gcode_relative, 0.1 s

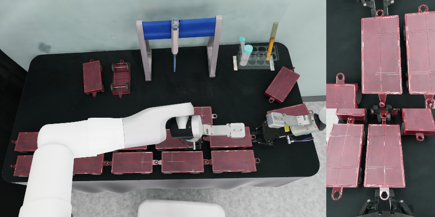R 400 -267 36, -4 70 -71, 100 6 1, 18. L 387 -62 41, 17 -23 -96, -99 -6 -16, 18. Camera 142 2 886, 39 8 -92, 5 -100 -7

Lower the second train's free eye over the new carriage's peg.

T1 G91 G1 X0.0 Y0.0 Z0.0 A0.0 B0.0 C0.0 S0.0
T2 G91 G1 X-0.1 Y-0.1 Z4.5 A-0.8 B0.0 C-0.2 S0.0
